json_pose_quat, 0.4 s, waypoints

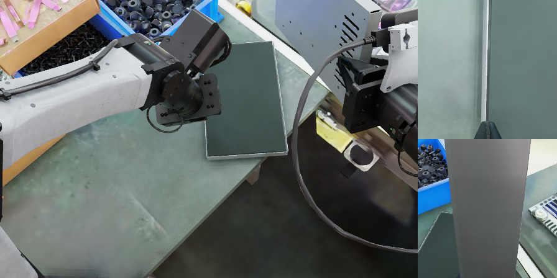R 288 -150 244, 85 34 -40, 33 -94 -9, 16. L 315 61 58, 25 -16 -96, 9 -98 19, 0. Camera -4 -1 697, 38 6 -92, 2 -100 -6
{"right": {"position": [0.288, -0.150, 0.244], "rotation": [0.131, -0.828, -0.115, -0.533], "gripper": 0.016}, "left": {"position": [0.315, 0.061, 0.058], "rotation": [0.087, 0.987, 0.059, 0.122], "gripper": 0.000}}

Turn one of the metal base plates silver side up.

{"right": {"gripper": 0.000}, "left": {"position": [0.264, 0.065, 0.058], "rotation": [0.114, 0.987, 0.073, 0.084]}}
